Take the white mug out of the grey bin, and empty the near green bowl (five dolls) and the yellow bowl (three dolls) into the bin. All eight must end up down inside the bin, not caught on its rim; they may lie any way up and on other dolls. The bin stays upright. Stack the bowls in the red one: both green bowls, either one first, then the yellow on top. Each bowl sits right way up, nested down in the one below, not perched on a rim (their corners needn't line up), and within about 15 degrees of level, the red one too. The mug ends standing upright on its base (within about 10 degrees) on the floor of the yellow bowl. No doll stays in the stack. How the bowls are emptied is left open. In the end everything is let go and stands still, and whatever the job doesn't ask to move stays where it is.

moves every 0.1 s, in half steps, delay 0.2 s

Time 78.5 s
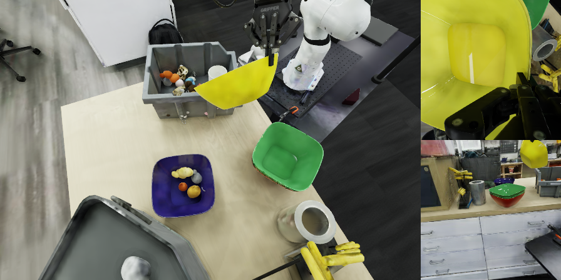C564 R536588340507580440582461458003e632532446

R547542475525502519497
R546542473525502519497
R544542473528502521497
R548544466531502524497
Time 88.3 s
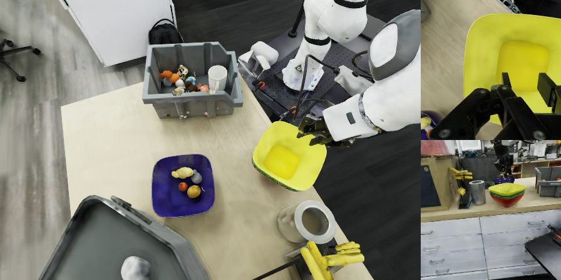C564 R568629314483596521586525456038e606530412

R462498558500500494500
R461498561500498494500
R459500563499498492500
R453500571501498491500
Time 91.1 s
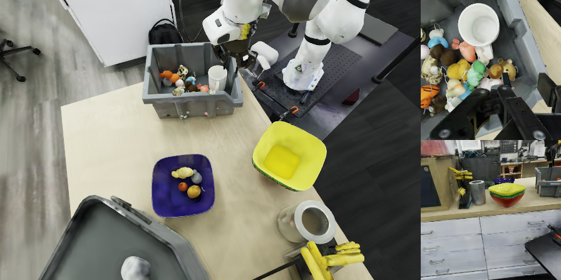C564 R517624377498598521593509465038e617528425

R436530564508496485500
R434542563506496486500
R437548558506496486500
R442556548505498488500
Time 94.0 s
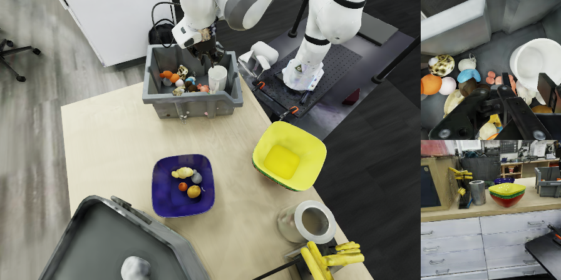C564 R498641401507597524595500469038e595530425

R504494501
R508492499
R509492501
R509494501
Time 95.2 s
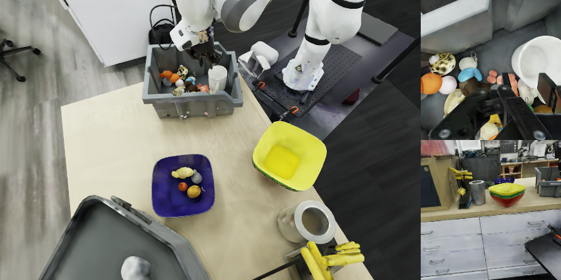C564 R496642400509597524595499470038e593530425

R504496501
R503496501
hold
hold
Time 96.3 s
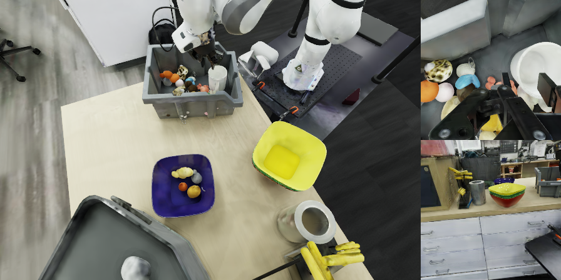C564 R498646402510596526595499469038e592530425

R500546506
R498540507
R497534505
R497532505
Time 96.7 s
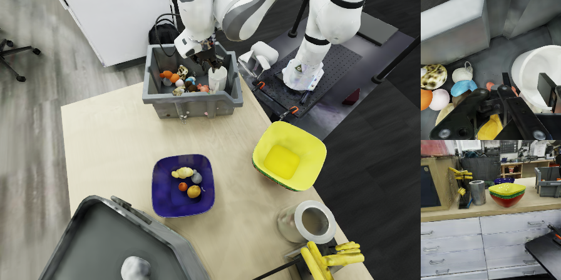C564 R498651404510596526595499469038e590531425

R499532504
R499534504
R499534504
R499528504
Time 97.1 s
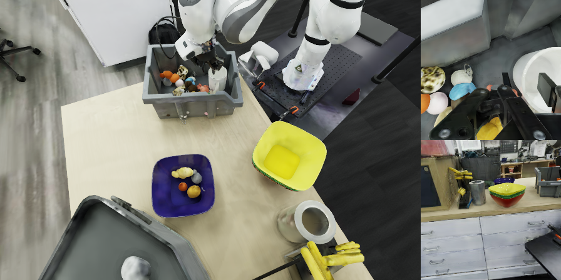C564 R499654404510596526595499469038e589531425

R499522503
R499518503
R498516501
R498516501
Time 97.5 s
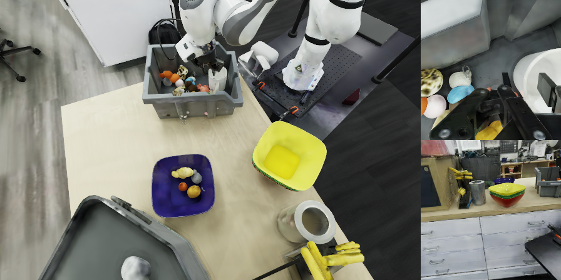C564 R499656405510596526595498469038e588531425

R498516501
R498516501
R500514500
R500508500
hold
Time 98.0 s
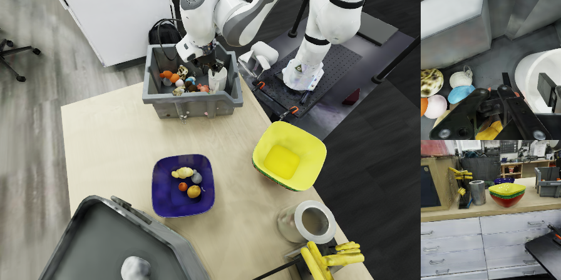C564 R498657405509596525595499469038e588531425

hold
hold
hold
hold
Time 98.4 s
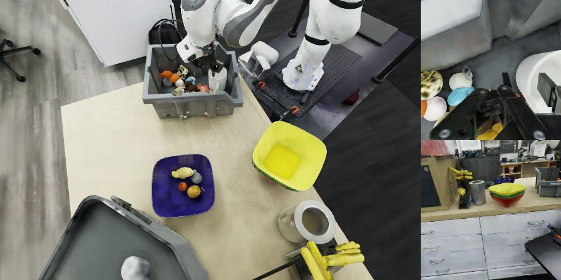C564 R498658405509597525595500469038e588531425

hold
hold
hold
hold
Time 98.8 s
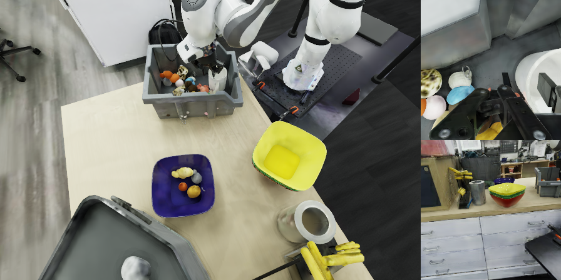C564 R499658405508597525595500469038e588531425

R500498500500500500462
R500498500500500500462
R500498500500500500466
R500498500500500500476
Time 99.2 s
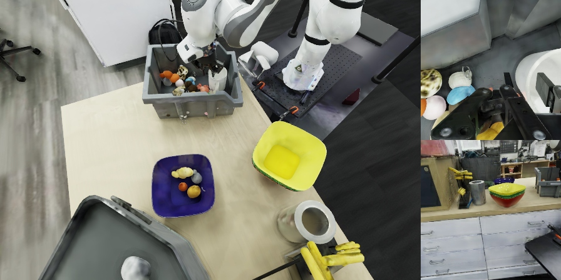C564 R499658405508597525595500469029e588531425

R500498500500500500486
R500498500500500500492
R500498500500500500492
R500498500500500500492
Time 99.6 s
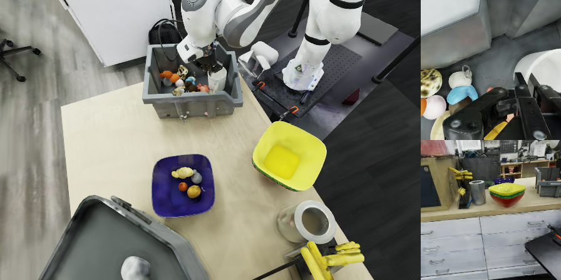C564 R499658405508597525595500469008e588531425

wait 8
R497490497
R494482494
R493462483
R492440475
R494410462499498498493
R497386451
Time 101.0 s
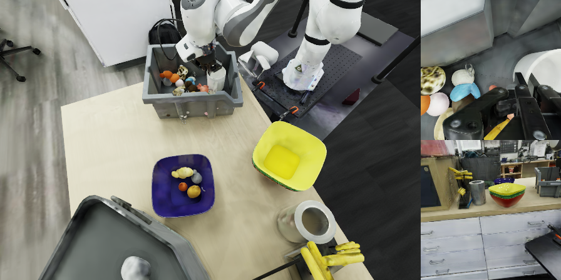C564 R497656404507597525595501469008e589531425

R502366441497498497493
R509356434496496495493
R510352432496496495493
R509352430496494493493
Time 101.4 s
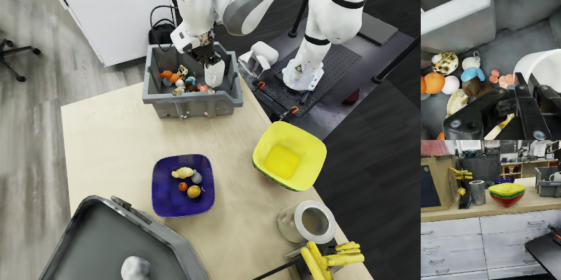C564 R496641399506596527595503470008e593530424

R511358429496494493493
R512366427495494491493
R525390419495494491493
R537412411493494492493
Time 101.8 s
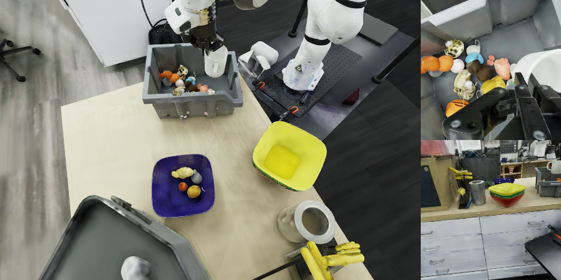C564 R496619391505596528596504471008e598529424

R551450408493494492493
R561476407495496491493
R561494420495496491493
R564506423497498490493
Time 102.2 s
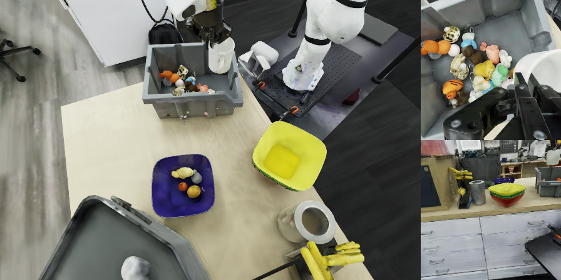C564 R500606381504596527597503474008e599529423

R566512424496498493493
R572518423496498493493
R559518441496498493493
R562520443496498493493
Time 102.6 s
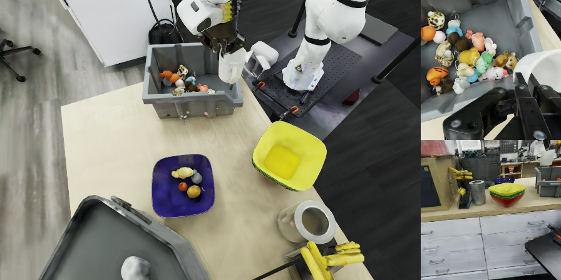C564 R509606369504596527597502477008e601529422

R563522440496498493493
R571524431496498493493
R558520444496498495493
R561522441496498495493
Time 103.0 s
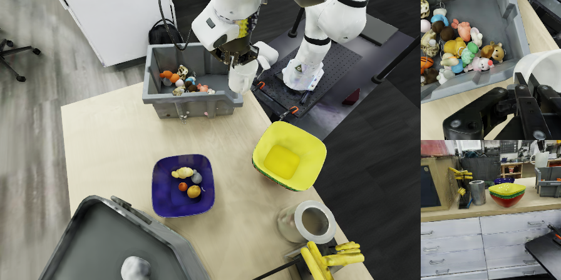C564 R517608360505596527598501479008e602529421

R562524436496498495493
R567526428494498495493
R554524439494500495493
R555526434494500495493
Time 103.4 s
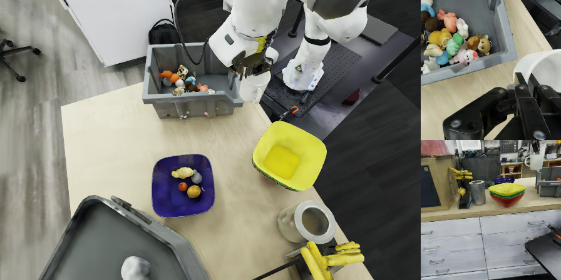C564 R525611353505596528598501481008e603529420

R556530432494498494493
R562534424494498494493
R549530436496498493493
R550534434496498493493
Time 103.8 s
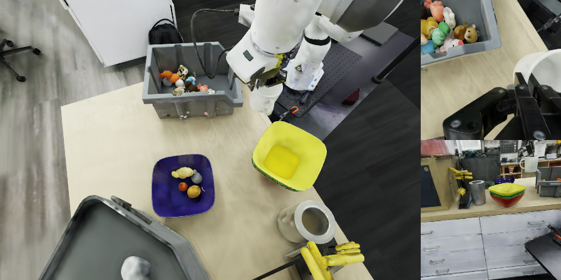C564 R533613345504596528598501482008e603529418

R550540432496498493493
R553546422496498493493
R554556418496498493493
R551562417496496493493
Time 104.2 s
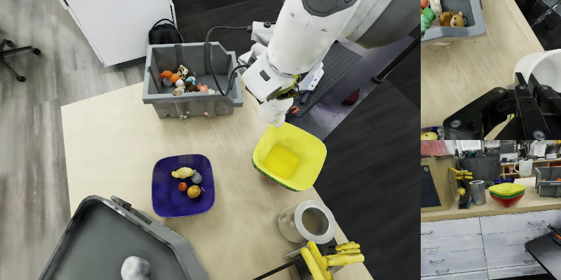C564 R540617337504596528599501484008e601530416

R545566418498496492493
R538570421498496492493
R530574423498494494493
R526574423499494496493
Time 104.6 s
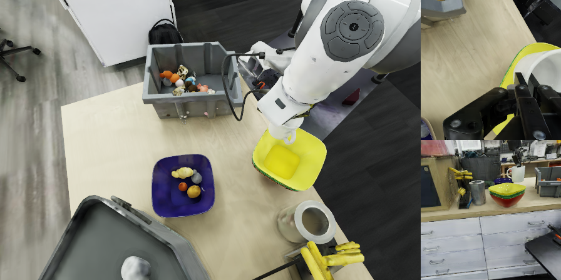C564 R548626327505596527599499486008e597531412

R521578428499494496493
R517576436499496496493
R514570445
R508548458
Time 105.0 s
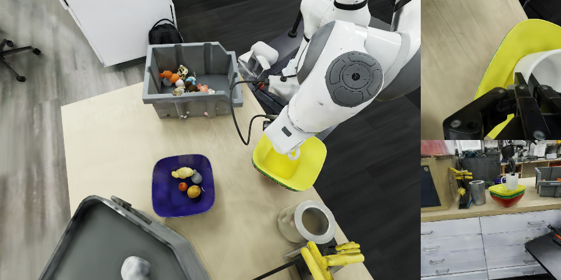C564 R553637319504596528599499489008e591534406

R504540467
R502532472499498496493
R502532474
R503530476
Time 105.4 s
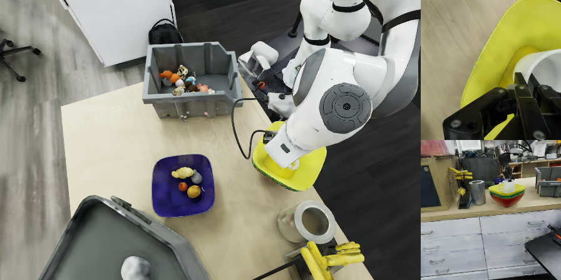C564 R554645315505596528599498489008e587537402

R503526478
R502524480
R499522484
R498522486
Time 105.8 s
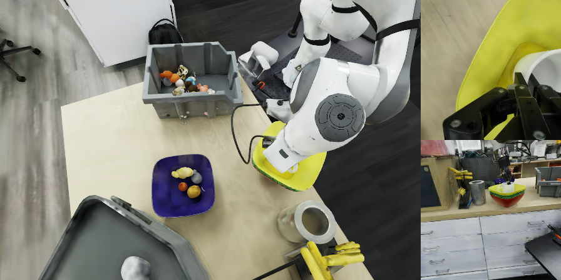C564 R554649313505596528599497490008e585538400

R498522488
R499518490
R499514492
R499510492
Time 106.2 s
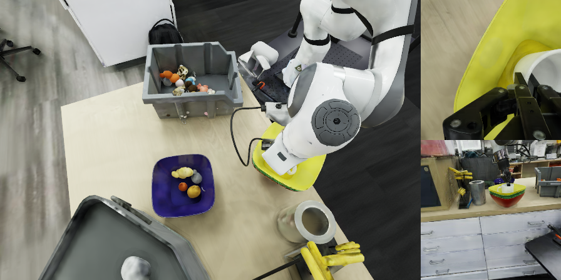C564 R554651313506596528599497490008e584539400

R499506492
R499506492
R501506491
R499506492
R501506491
R501506491
R501506491
R499506492
R499506492
R500506494
R500504494
R500504494
R500504494
R500504494
R500504494
R500504494
R501502496
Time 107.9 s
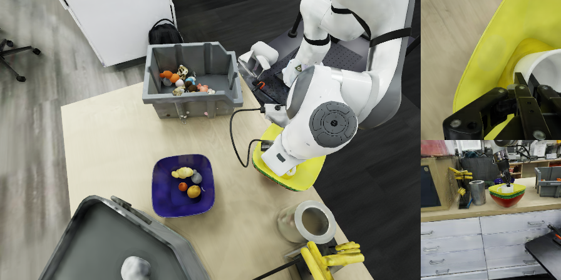C564 R554652313506596527599497490008e583540399

R499500496
hold
R499498496
hold
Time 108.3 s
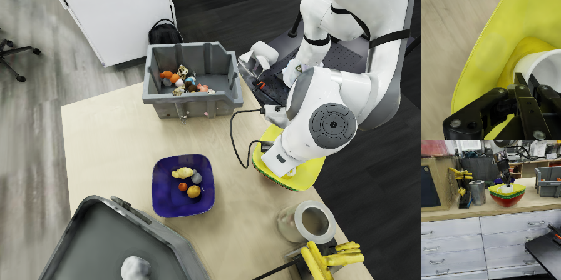C564 R554653312506596527599496490008e583540399

hold
R499498498500500500531
R497498499500500500531
R497498499500500500529
R500500500500500500520
R501502502500500500510
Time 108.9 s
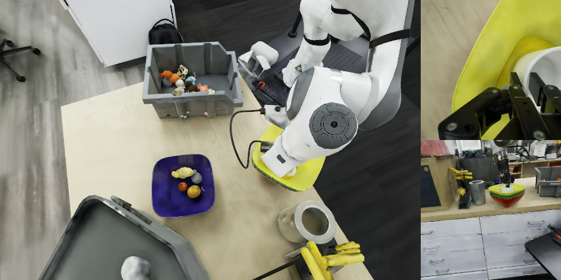C564 R554652312506596527599497490023e583540399

R501502504
R501504504
R501504504
R501504504
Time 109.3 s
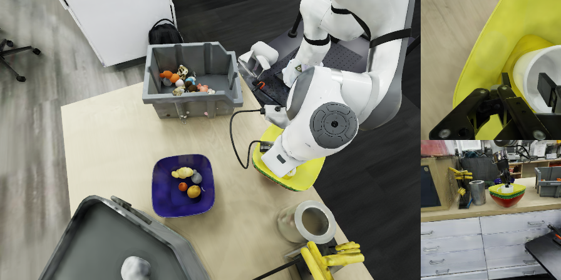C564 R554652311506596527599497490038e583540399

R501504504
R501504504
R501504504
R501504504
R501504504
R501504504
R500492500
R499480496
R499456492
R498434488
R498402488
R501380489
R506370492
R511370494503498495500
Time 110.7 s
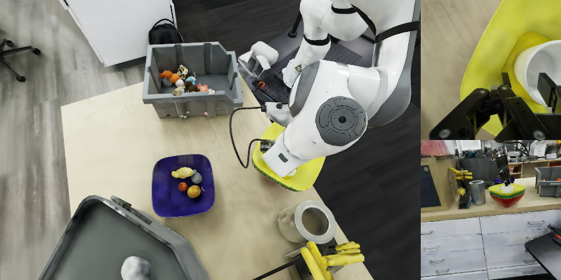C564 R552646310504596526599498490038e584539399

R516388497502498493500
R516404499501498491500
R516436499501498489500
R517460501501496489500
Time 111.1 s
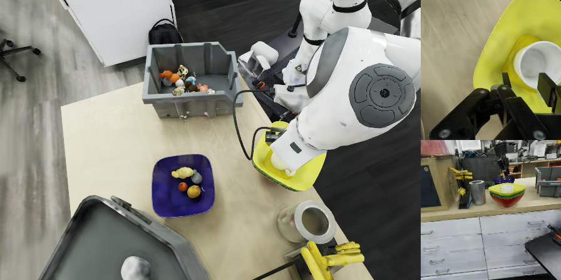C564 R551629308502596527599501489038e587537401

R517478501501496489500
R518486503501496489500
R518486503501496489500
R518486503501496489500
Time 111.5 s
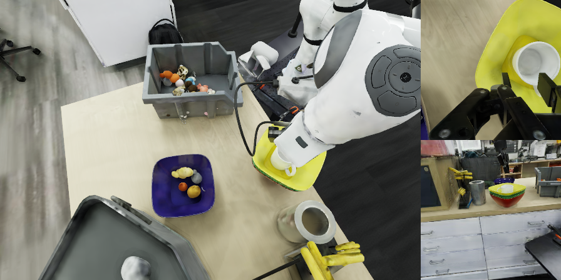C564 R551625308502596527599501489038e588537401

R518486503501498489500
R518486503501498489500
R518486503501498489500
R516486503501498489500
R516486503501498489500
R511486503501498491500
R509488501500498494500
R509490501500498494500
R509490501500498494500
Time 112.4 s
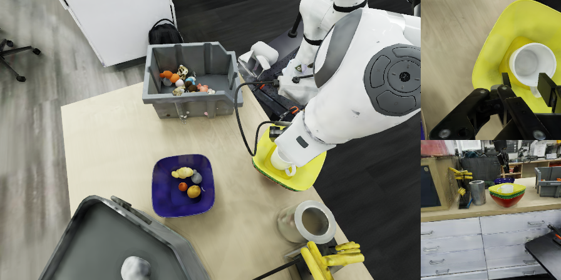C564 R552624308503596527599500489038e588537401

R509490501500498494500
R509490501500498494500
R509490501500498494500
R509490501500498494500
R506490500
R504494499
R500496500
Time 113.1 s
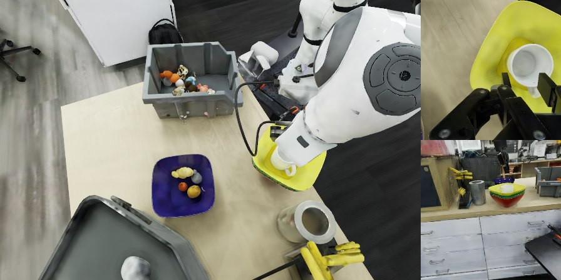C564 R553624308505596527599498490038e588537401

hold
hold
hold
hold
